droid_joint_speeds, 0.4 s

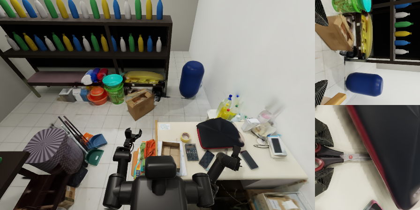R joints -11 -12 -44 -109 69 77 84, 324 -628 14, 51 -25 -82, -44 -90 0, 43. L joints -2 9 1 -120 9 42 -5, 594 209 94, 95 -16 -26, -17 -99 1, 95. Camera -128 19 1186, 69 -2 -73, -1 -100 1

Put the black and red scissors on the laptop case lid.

[0.20, 0.05, -0.02, -0.24, 0.09, 0.08, 0.18, 1.00, 0.00, 0.00, 0.00, 0.00, 0.00, 0.00, 0.00, 0.00]
